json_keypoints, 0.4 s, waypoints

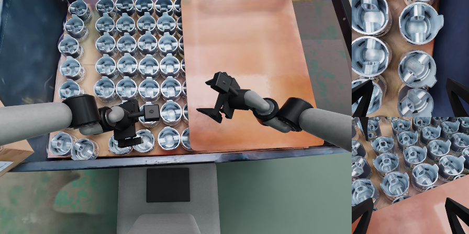R 371 -126 216, 28 76 -58, 94 -35 0, 89. L 285 82 165, -8 -33 -94, -99 -11 13, 89. Camera 168 -23 810, 23 -2 -97, -2 -100 2
{"right": {"points": [337.1, -216.9, 286.1, 320.0, -106.5, 216.1, 422.0, -144.5, 216.1]}, "left": {"points": [294.8, 122.2, 277.4, 231.3, 76.1, 171.5, 338.6, 88.4, 157.8]}}

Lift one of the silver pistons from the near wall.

{"right": {"points": [337.0, -216.9, 285.9, 319.9, -106.5, 216.0, 422.0, -144.4, 215.9]}, "left": {"points": [317.4, 128.8, 281.7, 270.2, 74.5, 171.3, 375.1, 103.1, 166.1]}}
